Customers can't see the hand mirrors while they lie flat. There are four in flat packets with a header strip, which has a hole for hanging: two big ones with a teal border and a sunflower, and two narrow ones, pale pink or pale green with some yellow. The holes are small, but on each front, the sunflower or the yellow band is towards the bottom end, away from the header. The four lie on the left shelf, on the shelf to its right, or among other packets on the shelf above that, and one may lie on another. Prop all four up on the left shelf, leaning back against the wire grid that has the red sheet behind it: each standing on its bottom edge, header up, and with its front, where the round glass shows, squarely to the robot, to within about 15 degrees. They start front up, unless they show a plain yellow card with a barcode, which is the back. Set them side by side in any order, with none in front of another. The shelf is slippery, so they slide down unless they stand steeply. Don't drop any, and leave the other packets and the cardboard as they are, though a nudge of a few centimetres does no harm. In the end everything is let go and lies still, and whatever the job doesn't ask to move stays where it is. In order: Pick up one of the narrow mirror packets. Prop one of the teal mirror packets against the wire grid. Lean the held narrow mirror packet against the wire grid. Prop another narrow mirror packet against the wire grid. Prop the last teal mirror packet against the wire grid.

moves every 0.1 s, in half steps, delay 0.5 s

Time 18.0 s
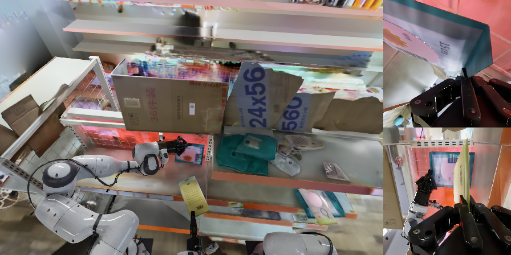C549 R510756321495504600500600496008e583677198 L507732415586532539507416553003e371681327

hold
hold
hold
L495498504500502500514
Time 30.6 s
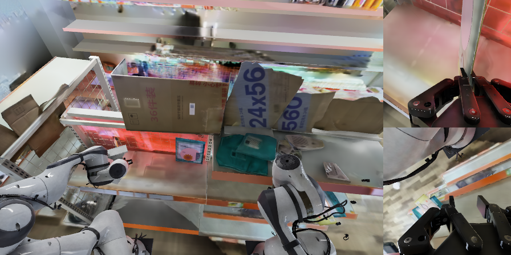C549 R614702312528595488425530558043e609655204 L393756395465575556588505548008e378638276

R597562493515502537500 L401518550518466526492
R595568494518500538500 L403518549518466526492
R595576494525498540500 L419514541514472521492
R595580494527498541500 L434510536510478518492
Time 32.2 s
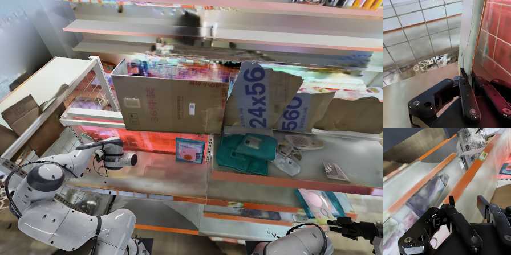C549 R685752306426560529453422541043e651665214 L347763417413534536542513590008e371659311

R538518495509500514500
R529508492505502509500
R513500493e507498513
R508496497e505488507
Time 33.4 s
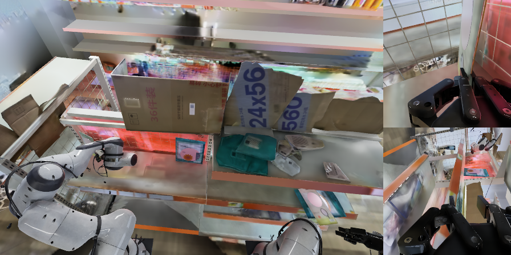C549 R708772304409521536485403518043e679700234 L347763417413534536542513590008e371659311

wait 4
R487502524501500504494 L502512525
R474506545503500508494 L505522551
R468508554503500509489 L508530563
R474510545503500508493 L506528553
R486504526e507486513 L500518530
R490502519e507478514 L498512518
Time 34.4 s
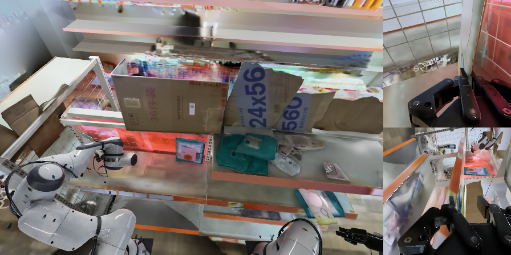C549 R708771304409521537485403518042e679700234 L347763417413534536542513590008e371660312

R495502515 L499512509
R495500515 L501512508
R496500506503502501490 L500510506
R498496501501502504490 L497508503
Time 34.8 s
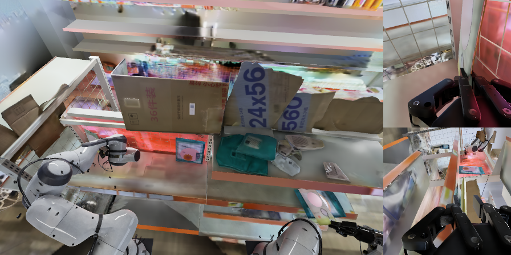C549 R702772313408515537490402516029e679702235 L349767428413534536542513590008e371666319

R502492499501500504482e505488509 L499504503502502499514
R502490499501500504489e507486513 L499502504501504497508
R503488501503498501486 L505502509499510498516
R502484499503500501493 L505500509499514498514
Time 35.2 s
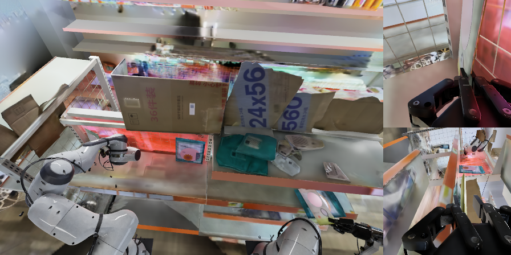C549 R701772316408515537490402516028e680699237 L349769429413534536542513590008e371668321

R499480498501500504491 L509500514500520500507
R499474498502500506491 L512502515500522500500
R500462500502500506491 L514502516499522498500
R502458499503500508491 L516500516499520498500
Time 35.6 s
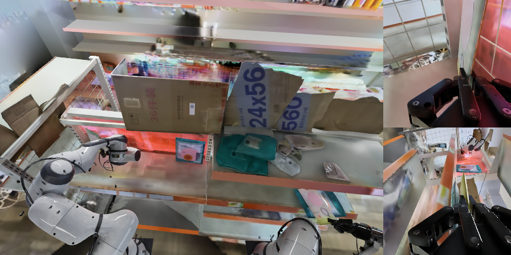C549 R701771316408513538492402516009e681698237 L349770430414534538544513589014e371669321

R499472498 L522494501499514498500
R499490498 L527490486502506499500e518466498
L525476468502506499500e522448486
L515464459500508500500
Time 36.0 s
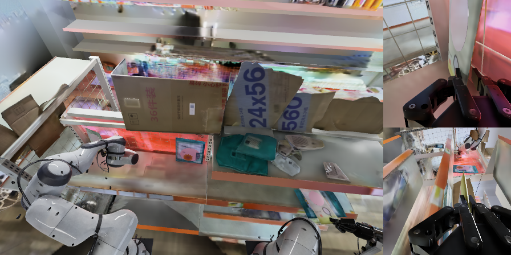C549 R701766316408510538495401514008e680697237 L352769434421534550557513581024e370666318

L502464451499510498500
L493470451499510498500
Re502492506 L495474463499510498500
Re502490506 L502486480e520468484
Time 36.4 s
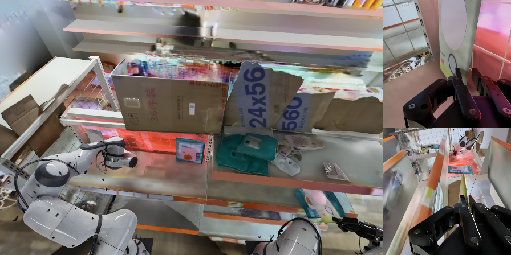C549 R701762316408508538497401514008e680695236 L356767433424534556563513577024e371662316

L502486487502504499500e523470492
L502488487
L500488481500504500500
L497490484
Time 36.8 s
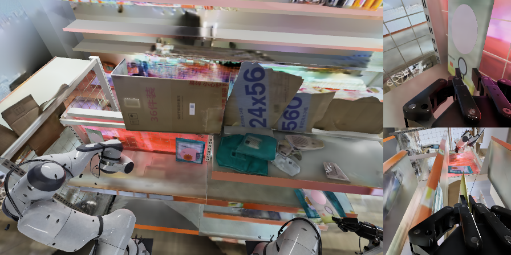C549 R701762316408507538498401513008e680695237 L356760424428534561568513572024e375651309

L497492486499504498500
L500492489
L502492487501504497500e523476494
L500490487e525476493
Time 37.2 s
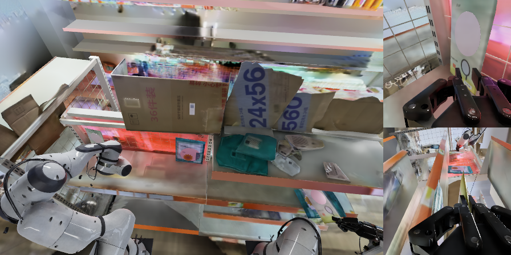C549 R701762316408507538498401513008e681695237 L356757421430533563570513571024e378645306

L502492493
hold
L500506500
L500504500
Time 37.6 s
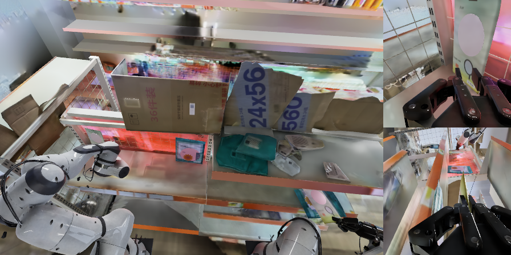C549 R701762316408507538498401513008e681695237 L356755418431534564571513569024e381641303

L500504500
hold
hold
hold
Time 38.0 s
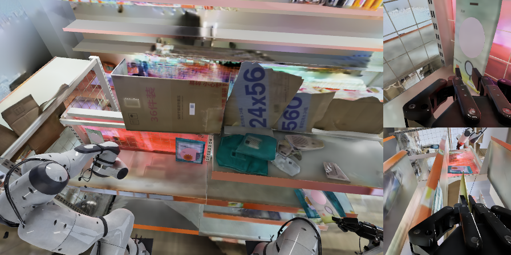C549 R701762316408507538498401513008e681694237 L356754417432534565572513568024e383639302

hold
R491496505504502499491 L508500499498502494500
R481490511506502498491 L516502498499500490500
R452472521509504497491 L537502495496498476500
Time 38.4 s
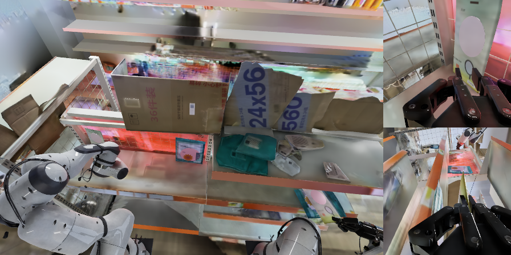C549 R701762316408507538498401513008e680694237 L356754417432534565572512568024e383639302

R432460530513508495491 L552502492494496466500
R410448540519510493491 L569498492493496456500
R401444544521510495491 L573498489493494451500
R398446547520510495491e444480431 L579504489490496448500
R400450546520508495491e446490438 L577504490490496448500
R398458541518506496491 L577504490490494448500
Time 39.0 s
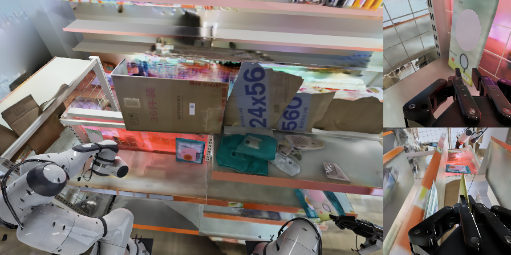C549 R695759319409506540496400508008e678691233 L361756417437544564572504569024e384638301

R398464536516504497491 L577504490491494450500
R396472535515502499491 L581506490491496450500e472516482
R394476529511500500491 L579506489490496448500e461524480
R392488524510498503491 L578508487490494448500
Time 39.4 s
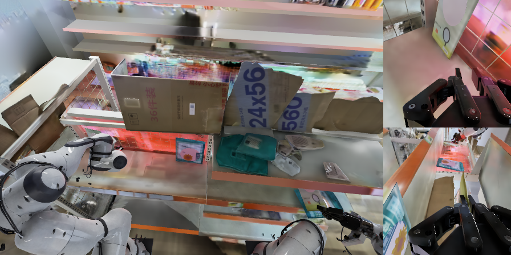C549 R675748328411503546493400493008e668683221 L378756415455567559567482572024e386635296

R390492520507496502491e482520479 L578506487490494448500
R387500517505492502491e491526486 L586502486490494453500
R390502518506492504491 L587502482488494453500
R389504516505492507491 L585498476484492455500
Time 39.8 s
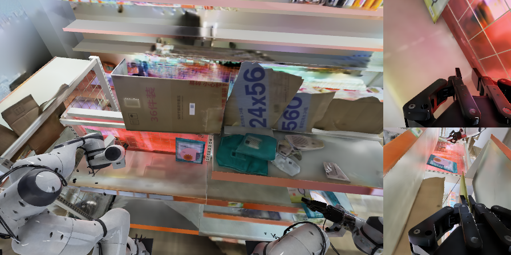C549 R650741336412498547493402482008e660683213 L397757413485584553552461576024e383637293

R390506518504492505491 L586496474483490457500
R388506519505490502491 L589492470480488461500
R388504519505490502491 L593490469478486463500e470542494
R388504521506492504491 L595488464475484466500
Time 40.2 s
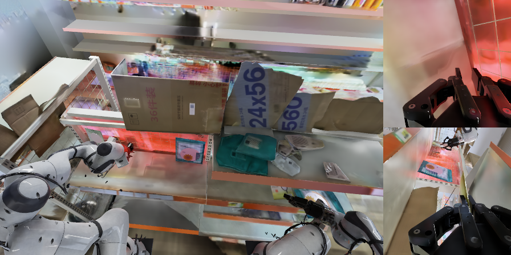C549 R629740339410494543496403478008e658685211 L412758411510587547534452581024e375643291

R388506521506492504491 L595486462473482467500
R388506521506492504491 L597484457470482470507
R392506519506492504491 L599480456467480473507
R411504517504492505491 L602478451463480475508
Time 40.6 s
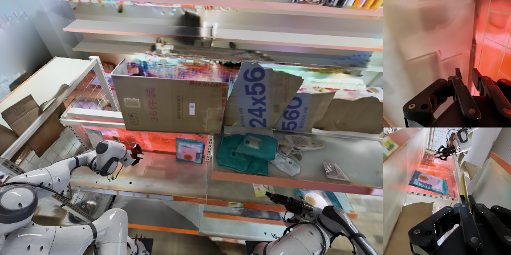C549 R603741343407488535503403475008e663690214 L432756406536585537509457590024e366653288

R426504513503494503491 L605476448464480477500
R457504511 L605474448462480477506
R473500507503500501491 L604474446460480478500
R491496505 L605474448460480478506
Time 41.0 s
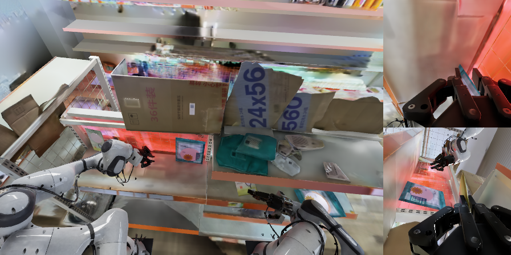C549 R582741345406484530508404473008e670698222 L450753398550582527490474596029e363657289

R499496504e509494514 L604476446460480478500
R501498504e510486516 L605474448460478478505
L607474447460478478500
L607474447462480477505
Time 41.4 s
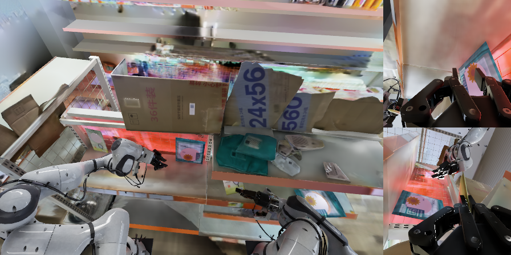C549 R568742347405481526511405472008e678706232 L474747387562577512471508595038e364658294

R502496506 L607474447462480477500
R503498503 L605474448460478478505
Re509486514 L605476448460478478500
Re510484518 L605476448462480477506
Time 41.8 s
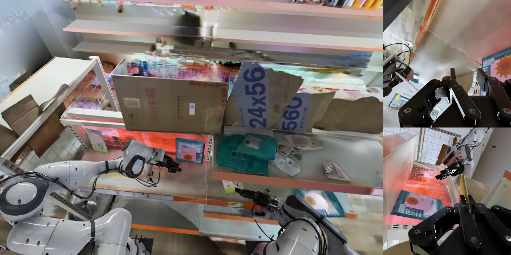C549 R568742347405481526512405472008e678705233 L493741377572569503462537585042e366659302

L603478449462480477500
L583484460469482484505
L569486467476486487500
L543492478484490491500
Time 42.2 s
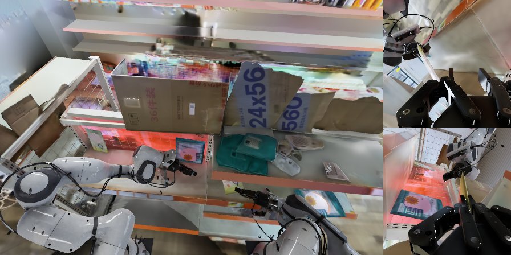C549 R568742348406480527512405471008e679705234 L518734365584554496459568561048e371663315

L527496486489494493500
Re507488513 L508504493495498498500
Re507488513 L501504497
L499504498
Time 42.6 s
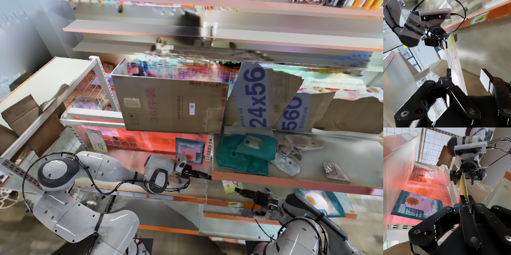C549 R568742348405481526511405471008e680703236 L534730357590543496462583540053e378667327

L499504498
L501504496
L501504496
hold
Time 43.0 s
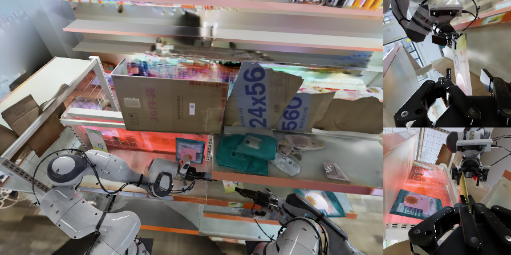C549 R568742348406480526512405471008e680703236 L539729355592539497465587534053e381669332

hold
hold
hold
hold
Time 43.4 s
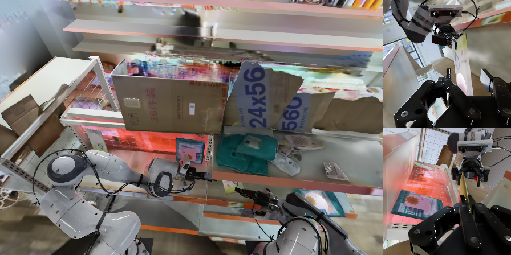C549 R568742348405481526511405471008e680702237 L539729355592539497465587534053e381669332

hold
L517518505495504487495
L532538508493508473495
L545546507491510467490
L543542506494508470494
L532516508499504485492
L532508501499504492500
L533504497499502498493
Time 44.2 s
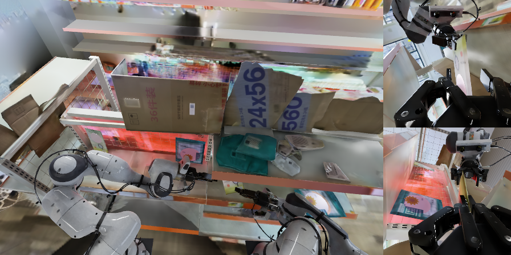C549 R568742348405481526512405471008e680702237 L541731355594535495469589532050e381675334

L532502499
L522500503499500498500
L517498500
L513498502
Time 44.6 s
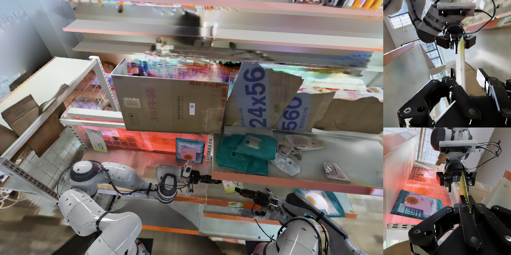C549 R568742348405481526512405471008e680702237 L549738355598518489486595530040e382704340

L515500499499500498500
L515500501
L513500502
L510500503499500498481
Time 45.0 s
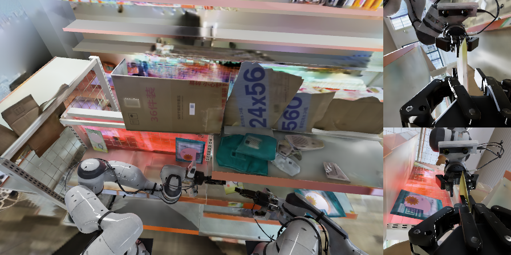C549 R568742348405481526512405471008e680702237 L554739354598517488487595529034e388706344

L505500502499500498481
L503500503499500498468
L504500501501500497478
L503498501502500499487
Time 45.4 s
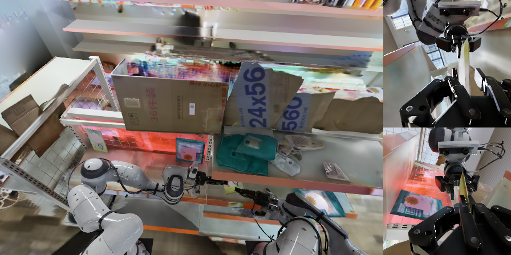C549 R568742348405481526512405471008e680702237 L557739354598516488488595529034e390708345

L503498501500500500491
L503498501500500500492
L503498501500500500492
hold
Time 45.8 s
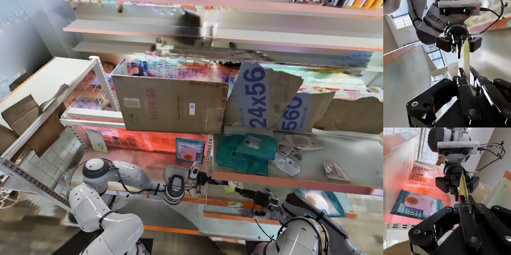C549 R568742348405481526511405471008e680702237 L558740354598516488488595529011e391709346

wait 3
R499500498500498500515
R499500498500498500515
R508502497500500500534
R520506502499502498525e499478498
R547510490502502499516e491462482 L494502500
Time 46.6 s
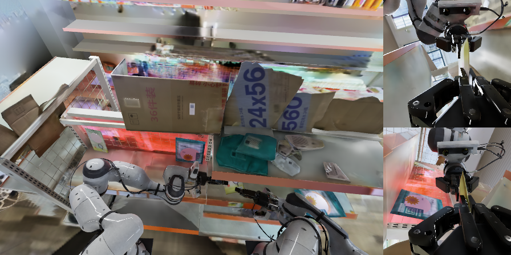C549 R568742348405481526511405471008e680702237 L558740354598515488489595529009e391709346

R566512483502500499507 L495500498
R586510478501500497500 L480504498503502503492
R587502476501502496500 L467510503509504507492
R595492464504502486500 L426526512517510517492
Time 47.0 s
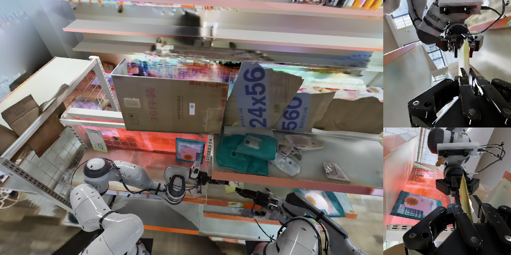C549 R568742347405481526512405471031e680701237 L559739354598515488489595529009e392709346

R604484459507502478500 L395536514524512525492
R613472454508504474500 L374542515527514529492
R612470452507504472500e408426431 L376538510527514529492
R612470452509504471500e410444438 L388534514528514524492
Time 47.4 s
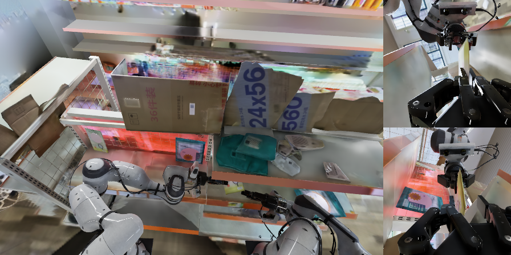C549 R581744344405482526510405470043e676692231 L557740354598517488488594531009e389706344

R615470453509504471500 L389534522530512523492
R614476455506506475500 L390532526528510520492
R610484457503508478500 L389530529527508516492
R606496463499512485500 L396524537527508510492
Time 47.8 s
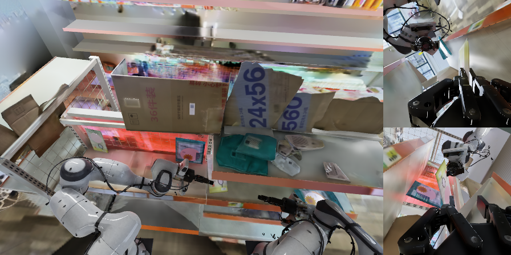C549 R602741336404496527494406465043e664676220 L536748358592536485475584549009e377689335

R606504464499514490500 L400522542529508504492
R605516467494516496500 L402520552530506500492
R604524470491518499500 L406516557528504496492
R601538475489522504500e514522497 L409512562528504490492
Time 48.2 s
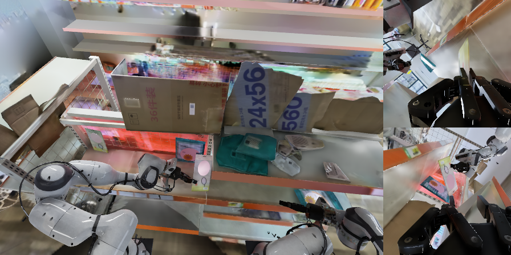C549 R626736327406513532474411461043e649667210 L512755363584553487468567567009e367677320

R601544479486526509500e520532497 L411510567529504487492
R599556486483530517505 L413510571528504484492
R600566488482532521505 L413510571528504484492
R599570492481534524506 L415510572526506484492
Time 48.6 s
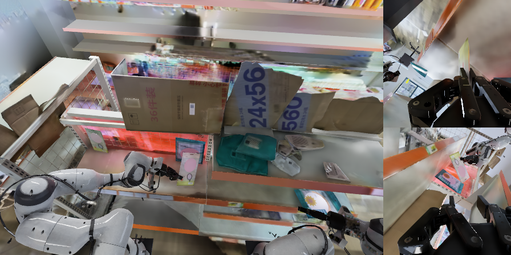C549 R650739320412520544464412469043e645666209 L489760374582558497470548582009e358680303

R600574494480536526500 L418508569526506484492e497556484
R595574494480538526500 L432506560523504488492e502530499
R595572492480536526500e521552499 L443502550519502489492
R580560493482530521500e517544500 L468502530513502493492
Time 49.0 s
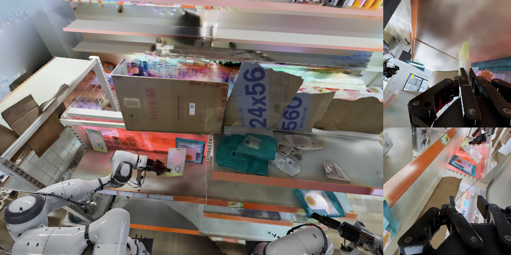C549 R668748317420519557467407486045e648671208 L472762387586550505475534591009e353692293

R568548495487524517500 L480502522506502494492e502496512
R544530497491516512500 L494500506e502470516
R531518498494510506500 L497498503
R514506497499506503500
